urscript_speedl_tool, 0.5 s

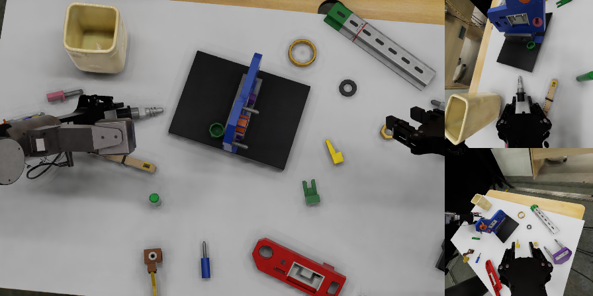R 252 914 230, -50 70 51, 86 35 38, 37. L -167 1060 269, 53 77 36, 9 38 -92, 31. Camera 1087, 0 98 20, 100 0 0

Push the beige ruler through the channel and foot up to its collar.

speedl(in_tool([0.000, 0.000, 0.000, 0.00, 0.00, 0.00]), a=5) # right
rq_move(117) # right
speedl(in_tool([0.000, 0.014, -0.079, -0.35, -0.14, 0.15]), a=5) # left
rq_move(138) # left
